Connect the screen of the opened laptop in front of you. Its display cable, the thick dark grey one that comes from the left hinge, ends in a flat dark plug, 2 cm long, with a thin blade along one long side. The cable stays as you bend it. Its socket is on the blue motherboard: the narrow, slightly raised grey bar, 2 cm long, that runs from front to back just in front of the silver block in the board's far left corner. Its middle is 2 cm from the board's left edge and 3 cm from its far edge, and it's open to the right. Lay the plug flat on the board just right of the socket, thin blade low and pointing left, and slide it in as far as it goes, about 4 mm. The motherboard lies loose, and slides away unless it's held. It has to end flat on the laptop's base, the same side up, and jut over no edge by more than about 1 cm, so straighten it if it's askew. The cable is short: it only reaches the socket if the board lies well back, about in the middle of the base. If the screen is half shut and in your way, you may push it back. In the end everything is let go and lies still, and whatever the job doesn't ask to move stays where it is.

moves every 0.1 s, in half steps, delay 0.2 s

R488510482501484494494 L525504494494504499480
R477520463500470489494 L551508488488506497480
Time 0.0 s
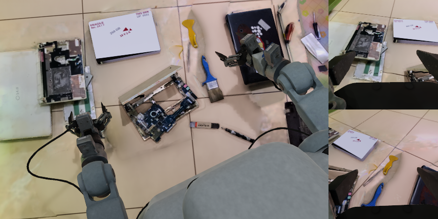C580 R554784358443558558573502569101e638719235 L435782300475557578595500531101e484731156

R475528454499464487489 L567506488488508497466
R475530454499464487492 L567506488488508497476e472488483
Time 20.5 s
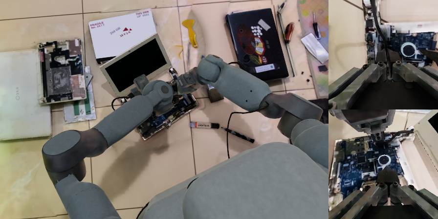C580 R488836310429564470460498592000e596737280 L476833301474597498582523552003e439715251

R527526503501500492500
R528526502501500492500
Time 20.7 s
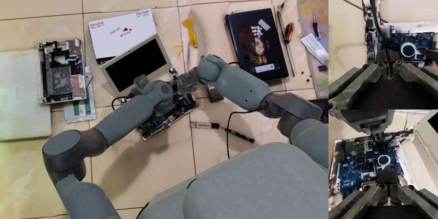C580 R488836311429564470460499592000e596737280 L476833301474597498582523552003e439715251

R528526502500500491500
R527526503500500491500
R527526503501502492500
R528526502501502492500
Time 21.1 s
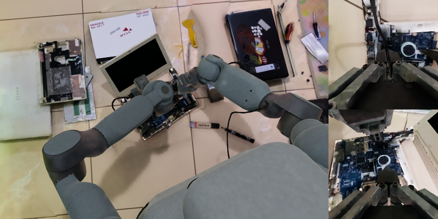C580 R488836311429564470460499592000e596737280 L476833301474597498582523552003e439715251

R528526502501502492500
R528526502501502492500
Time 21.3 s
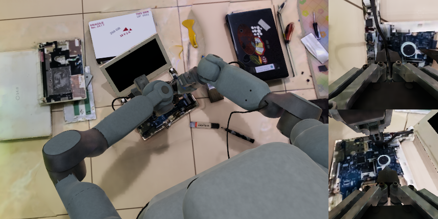C580 R488836311429564470460499592000e595737280 L477833301474597497582523552003e440715251

R528526502501500492500
R528526502500500491500
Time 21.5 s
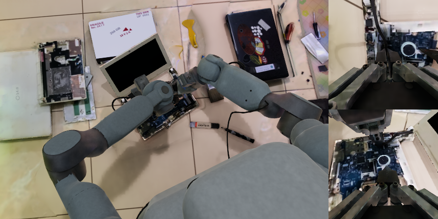C580 R488836311429564470460499592000e595737280 L477833301474597497582523552003e440715251

R528526502500500491500
R528526502500502491500
R528526502501502492500
R528526502501502492500
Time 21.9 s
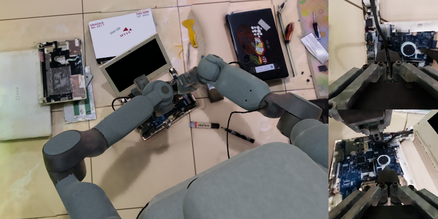C580 R488836311429564470460499592000e595737280 L477833301474597497582523552003e440715251

R528526502501502492500 L498502499
R528526502500500491500 L498504499
R528526502500500491500 L498504499
R528526502500500491500
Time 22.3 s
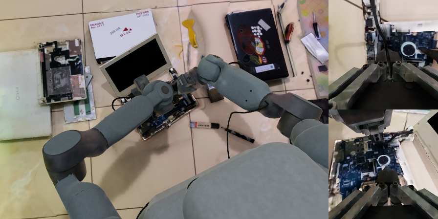C580 R488836311429564470460498592000e595737280 L477834301474597497582523552003e440715251

R528526502501502492500
R528526502501502492500
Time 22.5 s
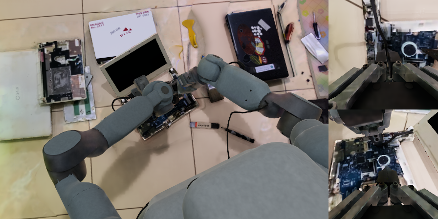C580 R488836311429564470460499592000e595737280 L476834301474597497582523552003e440715251

R528526502501502492500
R528526502500500491500
R528526502500500491500
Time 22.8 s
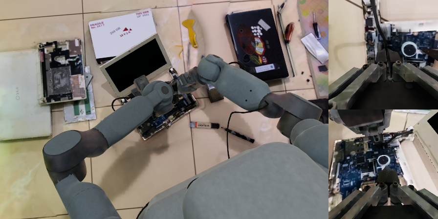C580 R488836311429564470460498592000e595737280 L476834301474597497582523552003e440715251

R528526502500500491500
R528526502501502492500
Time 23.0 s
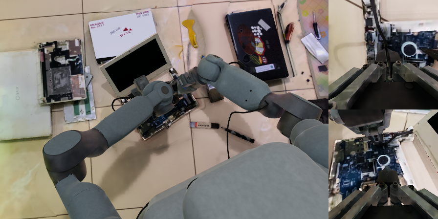C580 R488836311429564470460499592000e595737280 L476834301474597497582523552003e440715251

R528526502501502492500
R528526502501502492500 L497500501
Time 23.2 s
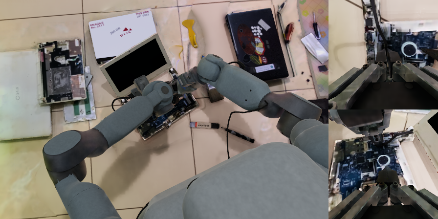C580 R488836311429564470460499592000e595737280 L476834301474597497582523552003e440715251

R528526502500500491500 L496500500
R528526502500500491500 L496500500
R528526502501502492500
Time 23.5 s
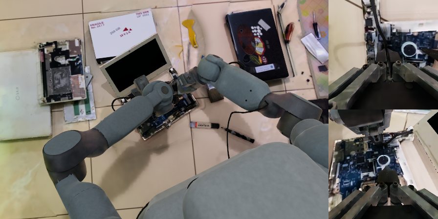C580 R488836311429564470460499592000e595737280 L476834301474597497582523552003e440715251

R528526502501502492500
R528526502501502492500
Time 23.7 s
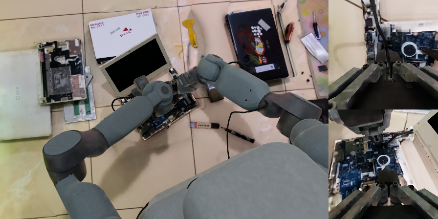C580 R488836311429564470460499592000e595737280 L476834301474597497582523552003e440715251

R528526502500500491500
R528526502500500491500
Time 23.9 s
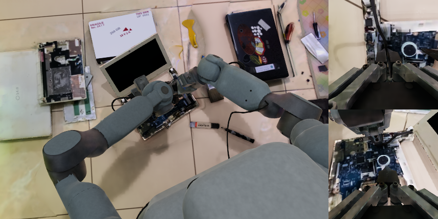C580 R488836311429564470460498592000e595737280 L476834301474597497582523552003e440715251

R528526502500500491500
R528526502501502492500
R528526502501502492500
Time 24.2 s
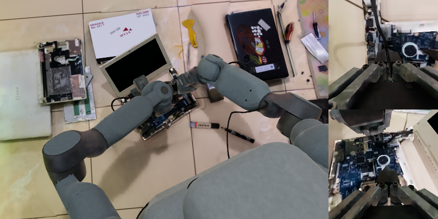C580 R488836311429564470460499592000e595737280 L476834301474597497582523552003e439715251

R528526502501502492500
R528526502500500491500
R528526502500500491500
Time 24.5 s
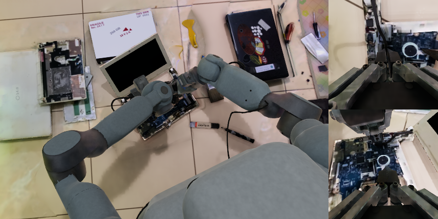C580 R488836311429564470460498592000e595737280 L476834301474597497582523552003e439715251

R528526502501502492500
R528526502501502492500
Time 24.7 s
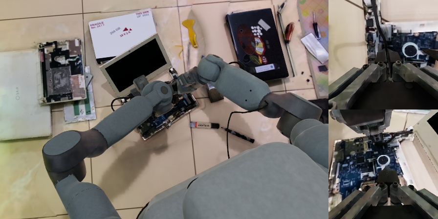C580 R488836311429564470460499592000e595737280 L476834301474597497582523552003e439715251

R528526502501502492500 L498500499
R528526502500500491500 L496500498
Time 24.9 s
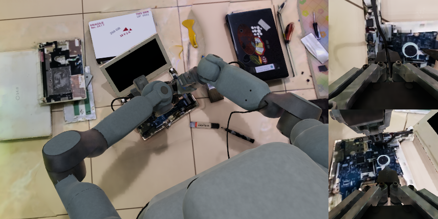C580 R488836311429564470460499592000e595737280 L476834301474597497582523552003e439715251

R528526502500500491500 L495500496
R528526502500500491500 L495500496
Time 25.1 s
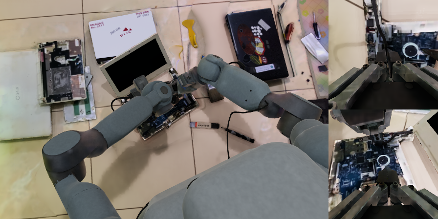C580 R488836311429564470460498592000e595737280 L476834301474597497582523552003e439715251

R528526502501502492500 L492500494
R528526502501502492500 L490500493
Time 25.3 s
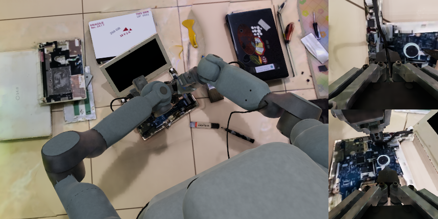C580 R488836311429564470460499592000e595737280 L475834301474597498582523552003e439715250

R529526500501502492500 L488498492e491490505
R529526500500500491500 L486498492e491488505
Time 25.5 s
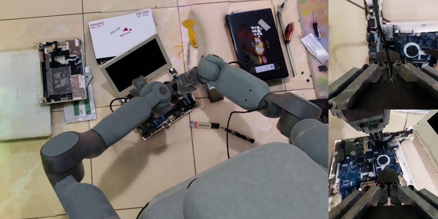C580 R488836311429564470460499592000e595737280 L475834301475597498583523552003e438715250

R529526500500500491500 L485498493
R528526502500500491500 L484500493
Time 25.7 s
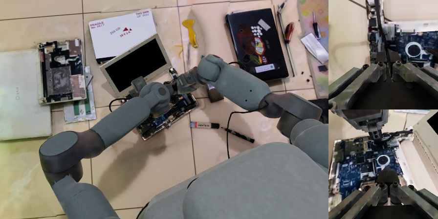C580 R488836311429564470460498592000e595737280 L475834300475597498583522552003e438714250

R528526502500500491500 L484500493
R529526500501500492500 L484500493
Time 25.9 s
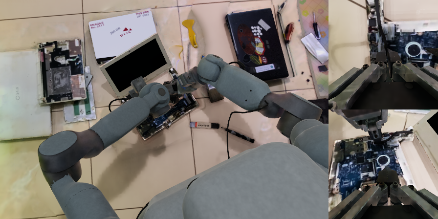C580 R488836311429564470460499592000e595737280 L475834300476597498583522551003e437714250

R529526500501502492500 L484500493
R529526500501502492500 L484500493
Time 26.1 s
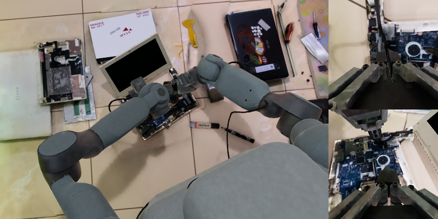C580 R488836311429564470460499592000e595737280 L475834300476597499583521551003e437714250

R529526500500500491500 L485500493
R529526500500500491500 L485500493
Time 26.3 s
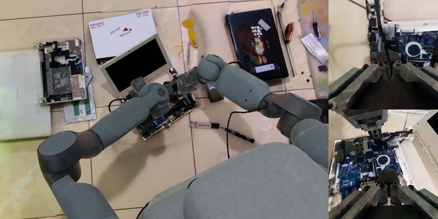C580 R488836311429564470460498592000e595737280 L475834300476597499583521551003e437714250

R529526500500500491500 L484500493
R529526500500500491500 L484500493
R529526500500500491500 L485500493
R529526500500500491500 L489500495
R529526500500500491500 L495500498
R529526500500500491500 L496500498498498504514
R529526500501500492500 L498500499498498504507
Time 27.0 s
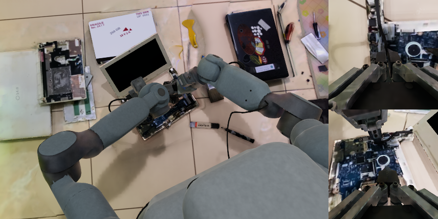C580 R488836311429564470460498592000e595737280 L475834300476597498583522551003e437714250

R529526500501500492500 L498500499499498502508
R529526500500500491500
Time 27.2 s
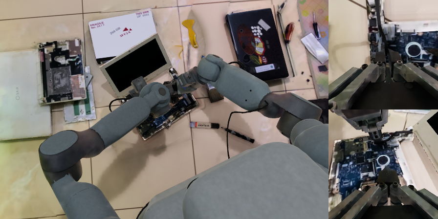C580 R488836311429564470460498592000e595737280 L474834300474597498582523552008e438714251

R517516497500500491500 L505490498500500500508
R508506493501500492500 L507482499500500500507
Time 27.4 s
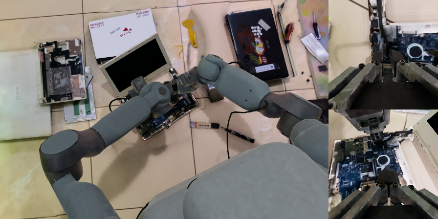C580 R488836311429564470460498592000e595737280 L474834300474596498582524552012e438714251

R511486494501500492500 L516462503500500500515
R516466494 L520446505501500498512
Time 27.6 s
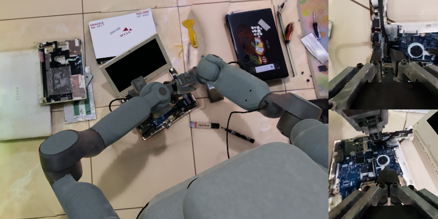C580 R487836311430565471461499592000e596737280 L474833300473596497582524552016e437713251

R526434505500498500515 L530434501502500496513e481470513
R535412514499498502515 L533428491501500498508e481466518
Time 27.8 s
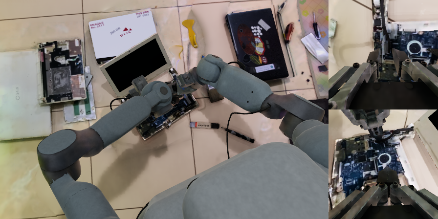C580 R489834310432567471462500592000e598736279 L475829300473596497582525552025e436712252

R533436515502498501528 L527452493500504500509
R515464505502498501519 L518478495501502498506
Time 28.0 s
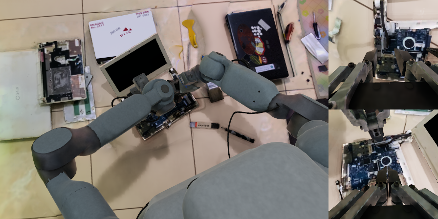C580 R492827311432567471462501592007e604735279 L477822299473596497581524553032e434709253

R511480496500498500511 L510492493
R512484499 L507492494e498478519
